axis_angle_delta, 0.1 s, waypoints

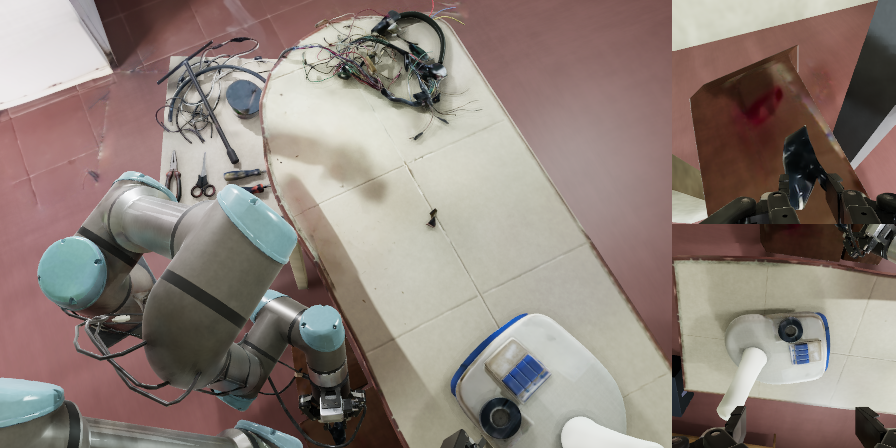R 372 -333 434, 49 -2 -87, 0 100 -2, 87. L 237 -181 -95, -24 -49 -84, -87 48 -4, 33. Camera 250 -163 1149, 18 27 -95, 83 -55 0

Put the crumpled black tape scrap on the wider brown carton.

right gripper: 8.7
left position: -0.6 0.3 -4.4; rotation: -0.66 0.63 -0.42 0.6; gripper: 0.0
